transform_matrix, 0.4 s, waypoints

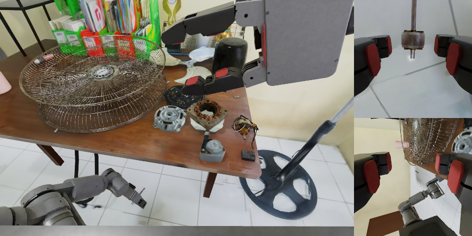R 501 -9 225, 21 91 -35, -8 -34 -94, 106. L 537 264 -696, 15 -6 -99, -55 -83 -3, 106. Base. Camera 133 -3 405, 72 1 -70, 0 -100 0
right matrix: 0.974 -0.076 0.213 0.501 -0.226 -0.343 0.912 -0.009 0.003 -0.936 -0.352 0.225; gripper: 0.106
left matrix: 0.821 -0.552 0.148 0.537 -0.549 -0.834 -0.064 0.264 0.158 -0.029 -0.987 -0.696; gripper: 0.106
base: 0.000 0.000 0.000

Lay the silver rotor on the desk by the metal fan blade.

right matrix: 0.975 -0.080 0.209 0.501 -0.223 -0.334 0.916 -0.009 -0.003 -0.939 -0.344 0.224
left matrix: 0.819 -0.554 0.149 0.539 -0.552 -0.832 -0.062 0.264 0.159 -0.032 -0.987 -0.700
base: 0.000 0.000 -0.001
